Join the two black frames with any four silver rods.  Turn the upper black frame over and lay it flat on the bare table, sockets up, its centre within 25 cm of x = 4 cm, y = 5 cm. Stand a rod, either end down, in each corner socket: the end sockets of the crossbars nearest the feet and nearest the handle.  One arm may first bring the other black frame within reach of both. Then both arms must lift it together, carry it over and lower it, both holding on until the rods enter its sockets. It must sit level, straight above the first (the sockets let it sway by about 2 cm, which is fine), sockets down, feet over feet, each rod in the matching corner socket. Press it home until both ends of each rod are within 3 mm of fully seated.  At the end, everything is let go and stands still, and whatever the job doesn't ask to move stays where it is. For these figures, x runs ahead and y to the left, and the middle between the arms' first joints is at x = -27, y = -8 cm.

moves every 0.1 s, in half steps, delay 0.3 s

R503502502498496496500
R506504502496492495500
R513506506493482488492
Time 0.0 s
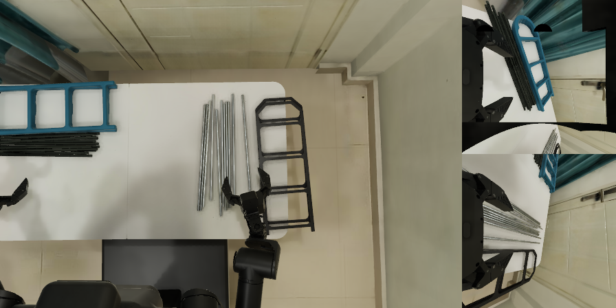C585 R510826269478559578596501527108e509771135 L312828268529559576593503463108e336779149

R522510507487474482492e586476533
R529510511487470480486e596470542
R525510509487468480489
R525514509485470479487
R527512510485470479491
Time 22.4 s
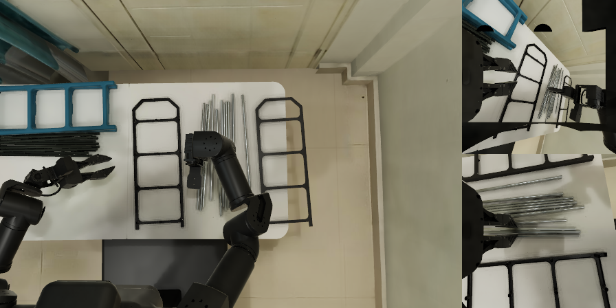C585 R476854281510599499401510506019e509761224 L396826272565571528539500408026e323776177

R482504498
R483504496
R483504496
R489504495
R493498496498500503500
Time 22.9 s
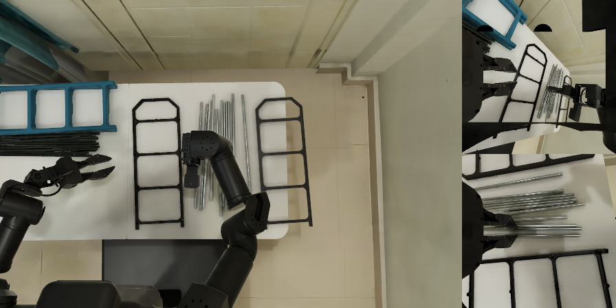C585 R473854282510599500401510506019e508761224 L396826272565571528539500408026e323776177

R493494496498500506500
R494492498501500510500
R492492502501500513500
R494496501500500512500
R494496501501500510500
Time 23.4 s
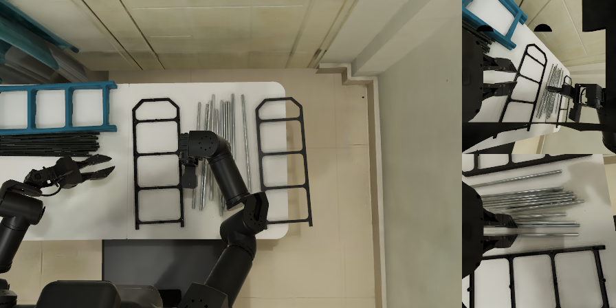C585 R470853281506600500400506506019e508762224 L396826272565571528539500408026e323776177

hold
hold
hold
hold
R495502504
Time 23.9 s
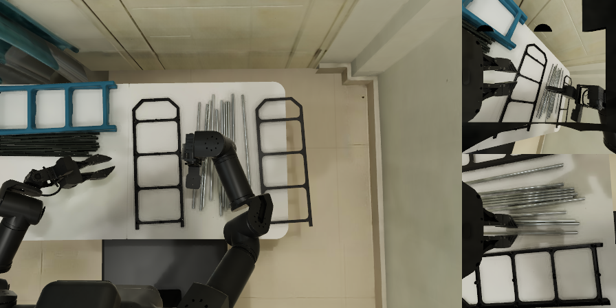C585 R470852282500600500400500506019e510761224 L396826272565571528539500408026e323776177

R490506505
R488506504
R493510503
R499514502
R500510500
R500508500
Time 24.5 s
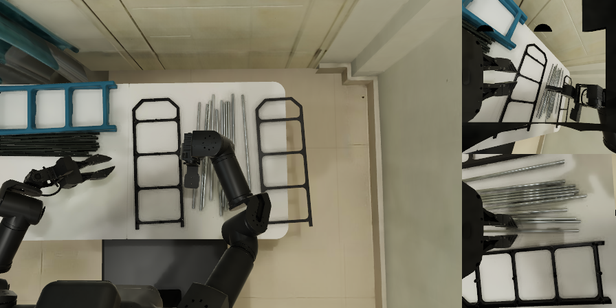C585 R468854282499600500400499506019e508761224 L396826272565571528539500408026e323776177

R499508502
R500508500
R500506500
R502508501
R500508500
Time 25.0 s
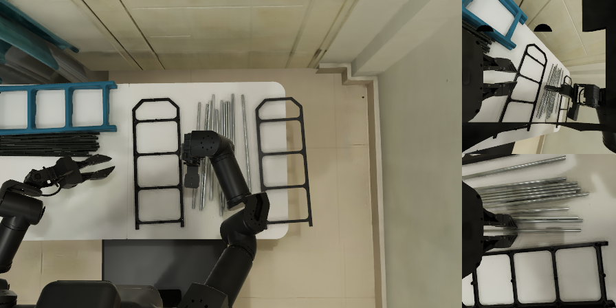C585 R468856282500600500400500506019e507761225 L396826272565571528539500408026e323776177

R500500500
R500500500
hold
hold
hold
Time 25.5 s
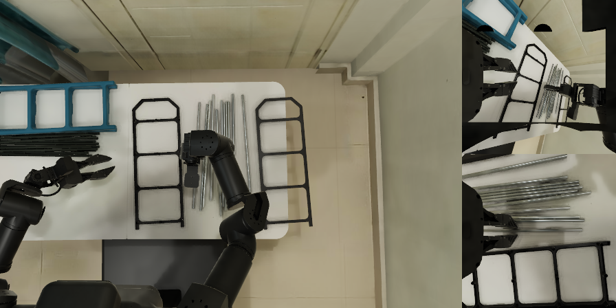C585 R468856283499600500400499506019e507761225 L396826272565571528539500408026e323776177

hold
R500502500502500501481
R500502500502500501481
R501502498500500500488
R501502498500500500492
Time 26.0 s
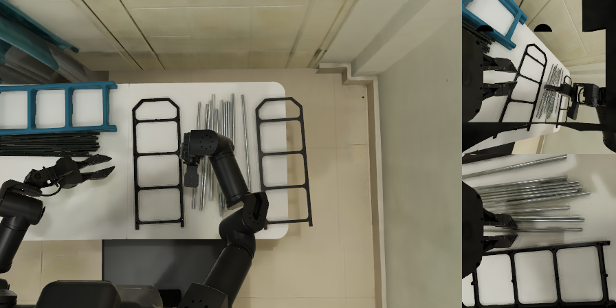C585 R467856283499600501400499506013e507761225 L396826272565571528539500408026e323776177

R501490498500500500492
R501478498500500500492
R490446505510496504492
R480424513520494506492
R463410524531490510492
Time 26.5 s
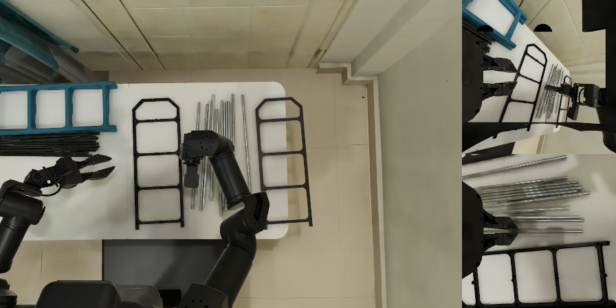C585 R468854283499600501400499506009e509761223 L396826272565571528539500408026e323776177

R453404529536488511492
R445406538537486512492
R439410547537486512492
R433416552537488512492
R430420555537488512492
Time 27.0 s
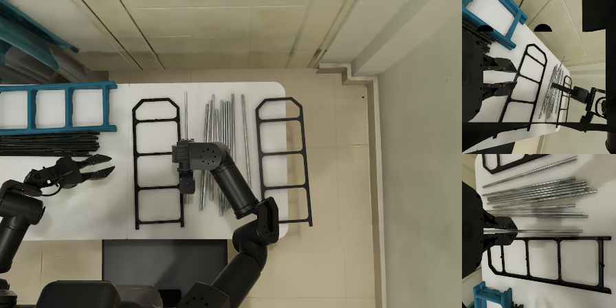C585 R458833289491596526400492495009e516763218 L396826272565571528539500408026e323776177

R424428556537488512492
R422430559537488512492
R430442550532488509492
R440452542528490508492
R446460537525490509492
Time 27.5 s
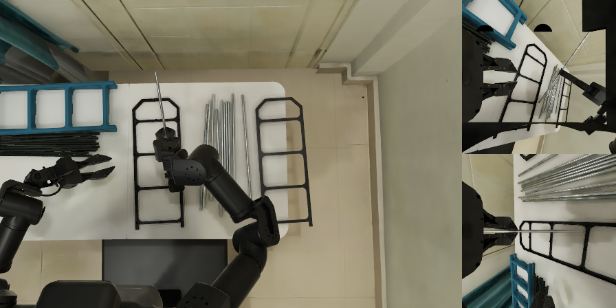C585 R441814304478581554403486481009e516763217 L396826272565571528539500408026e323776177

R444464536526490507492
R444464536526490507492
R449470527523492508492
R450470530526492507492
R443472530531488508492
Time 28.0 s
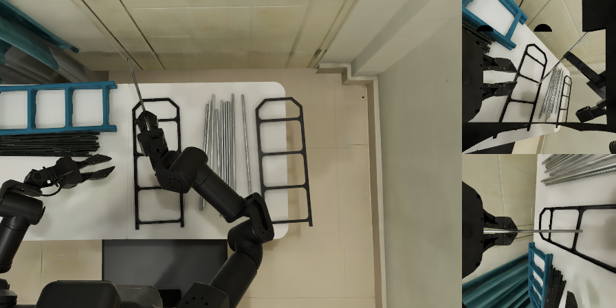C585 R426804314467564569406486469009e512764219 L396826272565571528539500408026e323776177

R459484516520490506492
R466490512522492507492
R457482520531490510492
R455494504534488510492
R462500497534488510492
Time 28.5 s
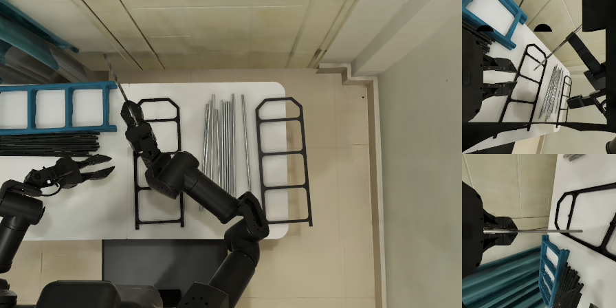C585 R416796322458544579410488459009e510766218 L396826272565571528539500408026e323776177

R476510482532486509492
R484514473532486509492
R498520470526490507492
R503524469518494505492
R504516474514496504492
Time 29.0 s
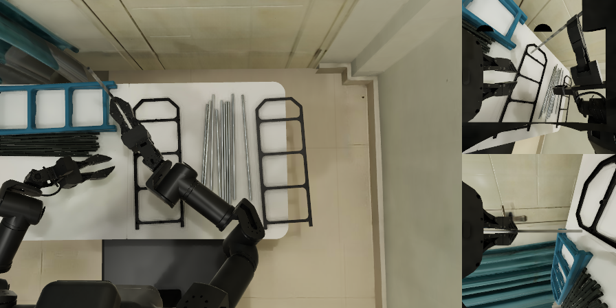C585 R407793321445512583416496445009e509771212 L396826272565571528539500408026e323776177

R503512481510496504492
R502508489
R500510496
R499512497
R499518497
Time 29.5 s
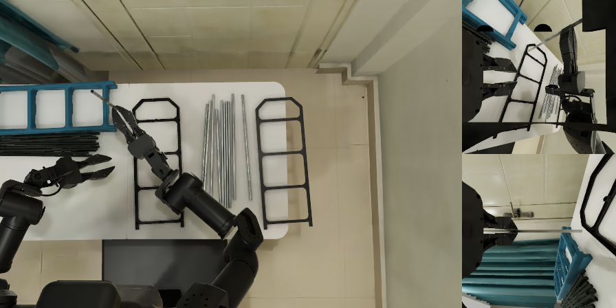C585 R408797316442500581419499442009e508774207 L396826272565571528539500408026e323776177

R499518497
R498510499
hold
hold
hold
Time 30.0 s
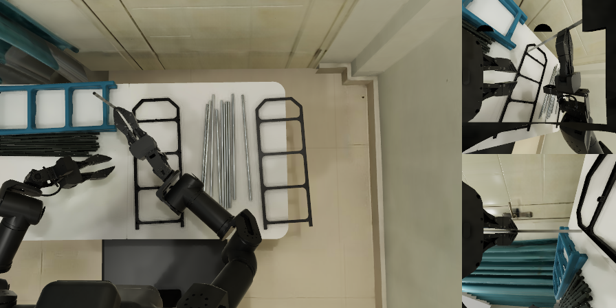C585 R408800316442500581419499442009e507774207 L396826272565571528539500408026e323776177

hold
R500506500503500499492
R500512500504500500492
R498516499
R498514499
R500510500
R501512498
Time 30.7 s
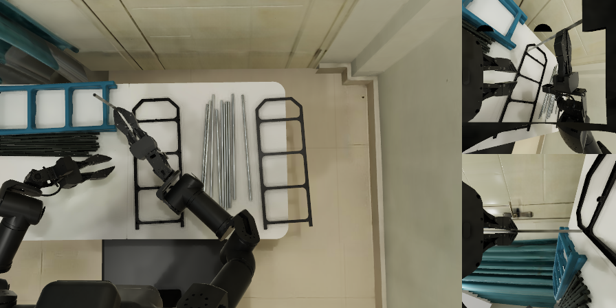C585 R407801316442498581419500442009e506775207 L396826272565571528539500408026e323776177

R501514498
R501516498
R500500500500500500492
hold
hold
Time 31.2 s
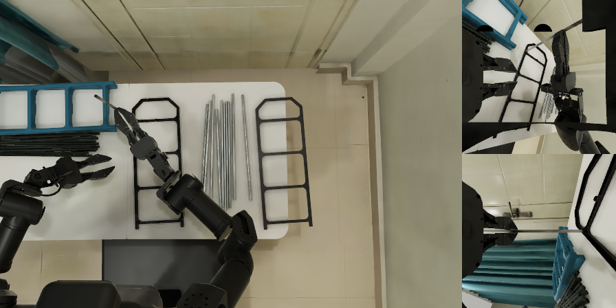C585 R407802316442497581419500442009e504776207 L396826272565571528539500408026e323776177

hold
hold
R502494501
R502486501
R501476503
R500468504497500501492
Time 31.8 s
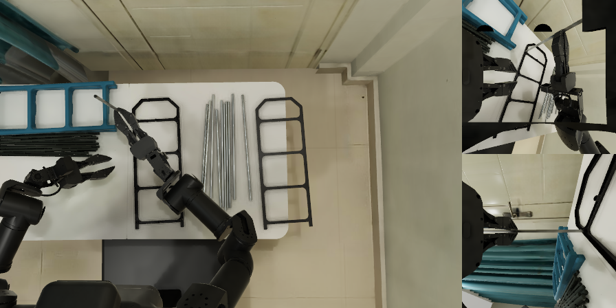C585 R407802316442498581419500442009e505775207 L396826272565571528539500408026e323776177

R501482506
R502496504
R502512501
R500512500
R498506499
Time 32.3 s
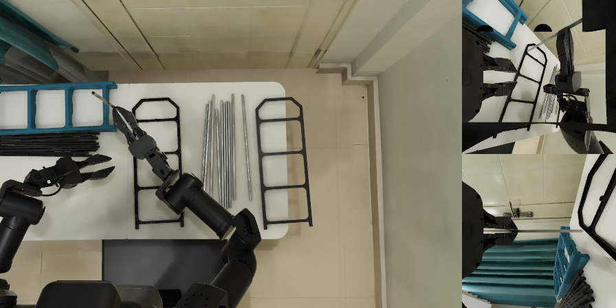C585 R408799317442499581419499442009e507774207 L396826272565571528539500408026e323776177

hold
hold
hold
hold
hold
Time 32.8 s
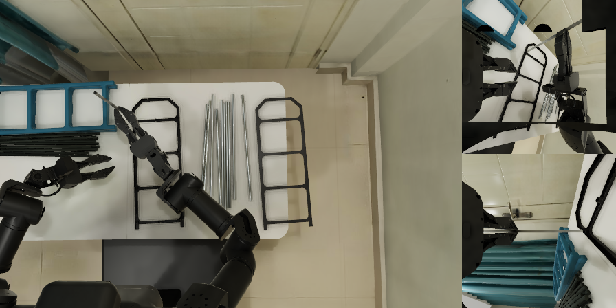C585 R408800316442499581419499442009e506775207 L396826272565571528539500408026e323776177

hold
R499502502
R497504501
R499506502
R500508500
R500512500
R498512499
R498512499
R500512500
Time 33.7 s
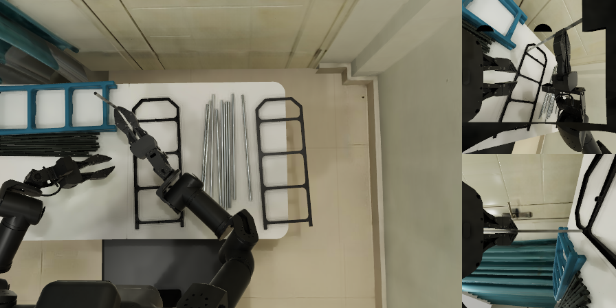C585 R407802317442499581419499442009e505775207 L396826272565571528539500408026e323776177

R501508498
R499504497
hold
hold
hold
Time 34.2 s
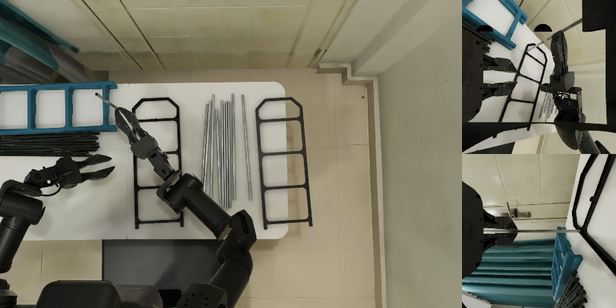C585 R407804317442499581419499442009e504776207 L396826272565571528539500408026e323776177

hold
R500500500500500500514
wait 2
R502500501500500500494
R502500501500500500507
R500500500500500500509
R508502491500500500510
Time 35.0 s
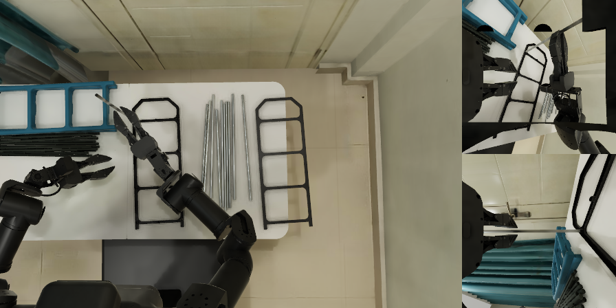C585 R407804316442499581419499442019e504776207 L396826272565571528539500408026e323776177

R515502481
R529508469490504496500
R539510461481508493500
R549514457475508491500
R555518459472510492500
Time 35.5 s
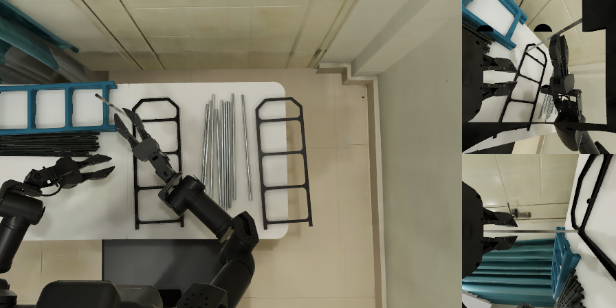C585 R410805313443502582418499443027e509775205 L396826272565571528539500408026e323776177

R547512471481508493500
R545514474483506494500
R555524473478510493500
R558524473478510493500
R556524472478508493500
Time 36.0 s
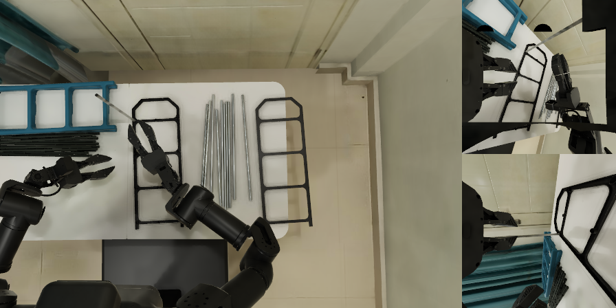C585 R422810304450523584414494450027e522770200 L396826272565571528539500408026e323776177

R561528475479508492500
R563530476479508492500
R563532476478510490500
R563532479478510490500
R561530479478508493500
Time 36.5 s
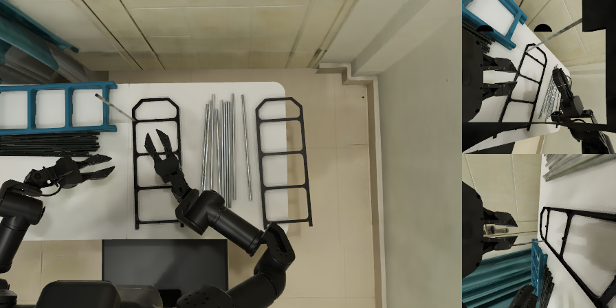C585 R437818297459543581409490459027e532764197 L396826272565571528539500408026e323776177

R562532480478510493496
R562534480478510490500
R554530482479508492500
R555530485478510490500
R559534486475512491500e503494502
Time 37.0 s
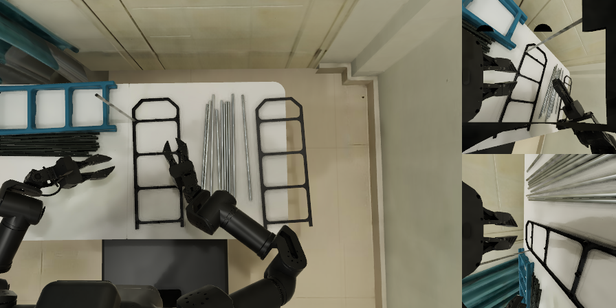C585 R452828291470562572405490469025e538759195 L396826272565571528539500408026e323776177

R549526491481508493500e501498503
R549530491478510490500
R555540485469514490500
R536520499483510494500
R531516503483508494500
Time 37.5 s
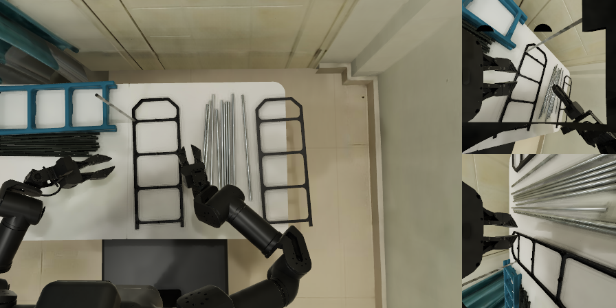C585 R465837285480578559403492479024e539757196 L396826272565571528539500408026e323776177

R531528492475510491500
R527516503483508494500
R518514502483508494500
R520518498478510490500
R513514501481508493500
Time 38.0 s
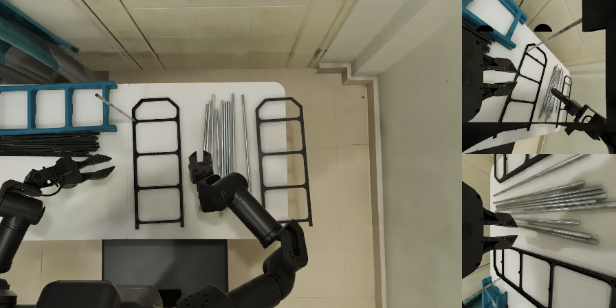C585 R473844283490589544401495488024e535758202 L396826272565571528539500408026e323776177

R511512502480508494495
R510514499478510493495
R507512504481510493500
R505506503488506497500
R503506502482506495500
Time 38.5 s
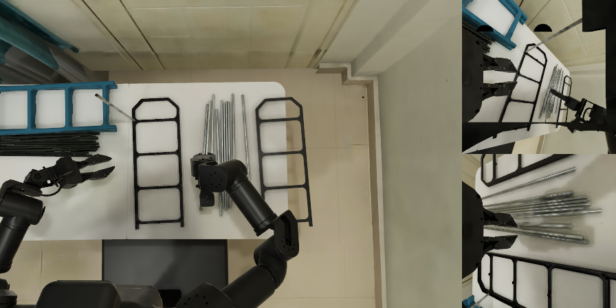C585 R477848281500597526400501497021e529759210 L396826272565571528539500408026e323776177

R506510499473510490500
R498506506481508493500
R498504506484508495500
R502504501478508493500
R498500503486506496500
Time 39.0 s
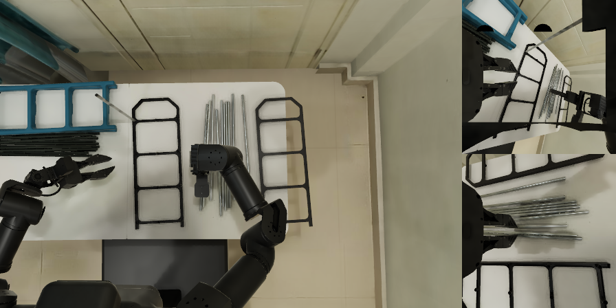C585 R478851281507599509400507503020e520760218 L396826272565571528539500408026e323776177

R497496508
hold
hold
hold
R500504500
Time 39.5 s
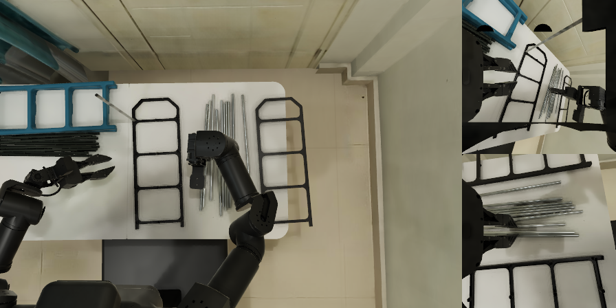C585 R479852281511599499401511506020e513759224 L396826272565571528539500408026e323776177

R500510500
R500514500
R500512500
R500510500
R499510502
R500500500
R500500500
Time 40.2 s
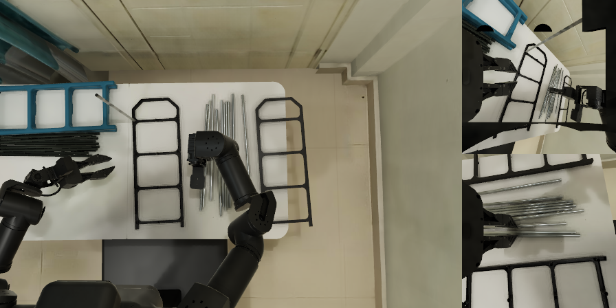C585 R478854281510599499401510506020e512759225 L396826272565571528539500408026e323776177

hold
hold
R494502501
R488504500
R484504499
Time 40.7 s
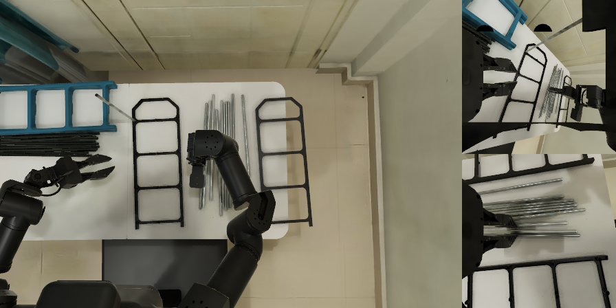C585 R478854282511599499401511506019e511759225 L396826272565571528539500408026e323776177

R484504499
R485504498
R486504496
R490504496
R493498496500500504500
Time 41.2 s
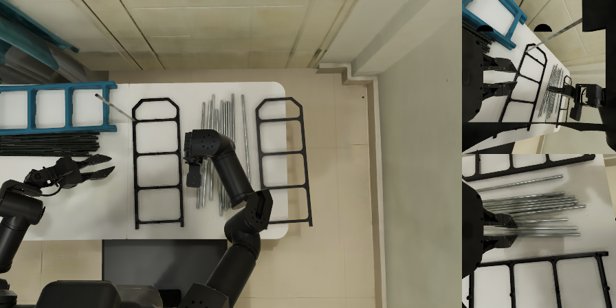C585 R475854282510599499401510506019e510759226 L396826272565571528539500408026e323776177

R495492497500500507500
R494490498502500511500
R490492501501500513500
R496496500500500512500
R496496502501500510500
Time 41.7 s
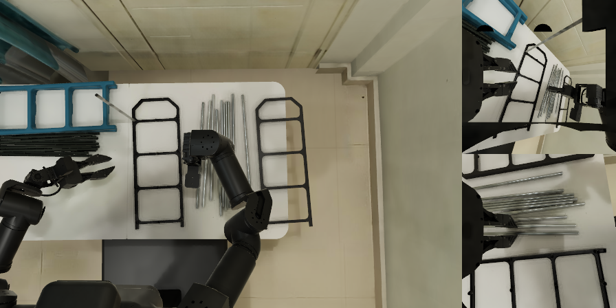C585 R473853282506600500400506506019e510759225 L396826272565571528539500408026e323776177

R501496503
hold
hold
hold
hold
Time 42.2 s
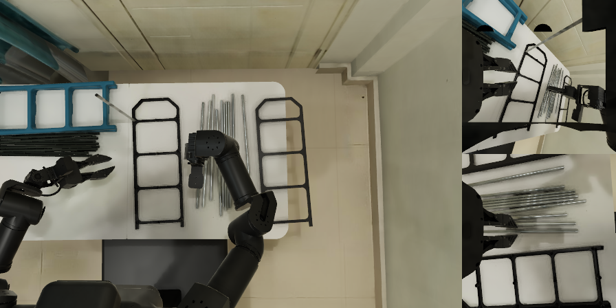C585 R472852282500600500400500506019e512759225 L396826272565571528539500408026e323776177

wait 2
R498504503
R497510505
R497514505
R499514502
R500510500
R500508500
R498510499
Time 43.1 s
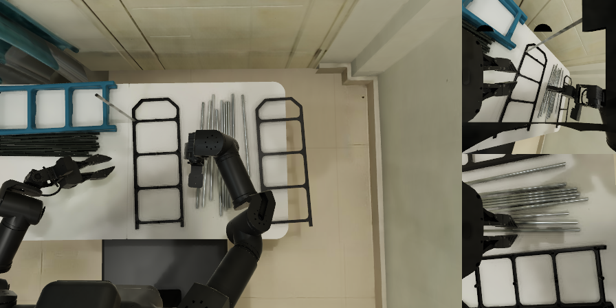C585 R471854283499600500400499506019e511759225 L396826272565571528539500408026e323776177

R498510499
R500508500
R500506500
R500504500
R500500500
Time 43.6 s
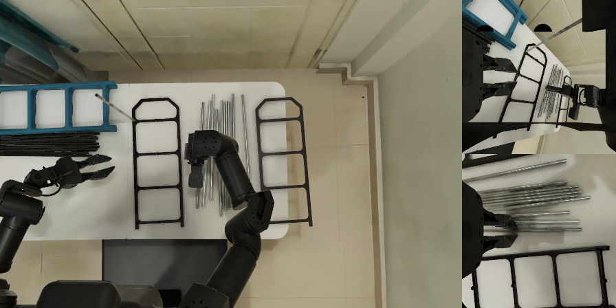C585 R471856283499600500400499506019e510759225 L396826272565571528539500408026e323776177

hold
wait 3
R500502500500500500481
R500502500500500500481
R500502500500500500488
R500502500500500500493
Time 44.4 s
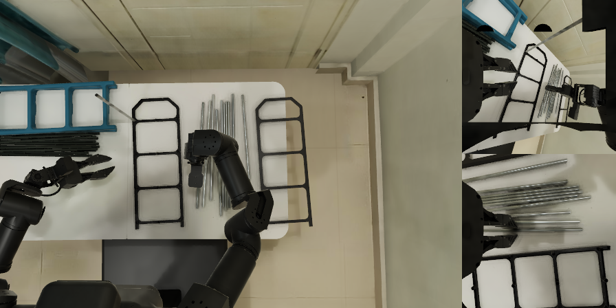C585 R471856283499600500400499506013e510759226 L396826272565571528539500408026e323776177

R500490500500500500493
R500478500500500500493
R491446506511496505493
R486422515522494507493
R480408523531492508493
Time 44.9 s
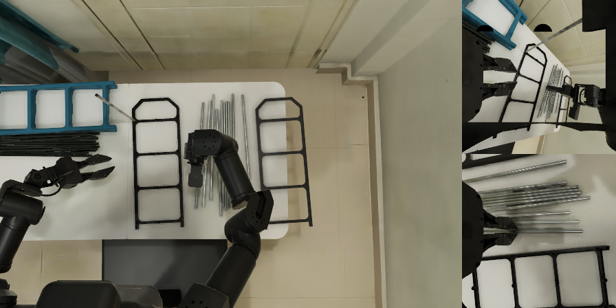C585 R471854283500600500400500506009e512759224 L396826272565571528539500408026e323776177

R473404530537490509493
R471406541538488510492
R470410547537488509492
R472416555537488509492
R468420561538488510492
